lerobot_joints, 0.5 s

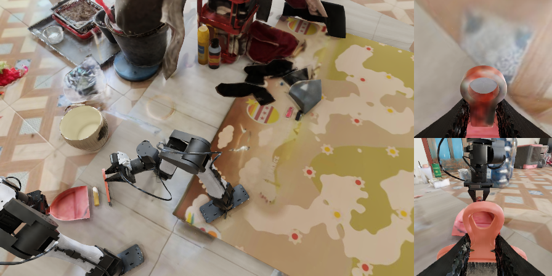R joints 36 111 36 71 -45 0, 281 116 136, 17 98 -7, 98 -18 -4, 28. L joints 27 111 79 -59 0 -54, 311 388 45, -3 -2 -100, 98 -17 -2, 31. Camera -185 -43 1027, 42 -24 -88, -50 -87 0
{"right_j1.pos": 35.6, "right_j2.pos": 110.7, "right_j3.pos": 35.7, "right_j4.pos": 70.8, "right_j5.pos": -44.6, "right_j6.pos": -0.2, "right_grip.pos": 30, "left_j1.pos": 26.7, "left_j2.pos": 111.4, "left_j3.pos": 79.3, "left_j4.pos": -59.3, "left_j5.pos": 0.1, "left_j6.pos": -53.6, "left_grip.pos": 33}

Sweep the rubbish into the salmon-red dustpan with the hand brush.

{"right_j1.pos": 36.5, "right_j2.pos": 117.1, "right_j3.pos": 34.1, "right_j4.pos": 84.8, "right_j5.pos": -43.3, "right_j6.pos": 2.2, "right_grip.pos": 0, "left_j1.pos": 25.7, "left_j2.pos": 113.2, "left_j3.pos": 78.3, "left_j4.pos": -55.6, "left_j5.pos": -0.2, "left_j6.pos": -53.6, "left_grip.pos": 0}
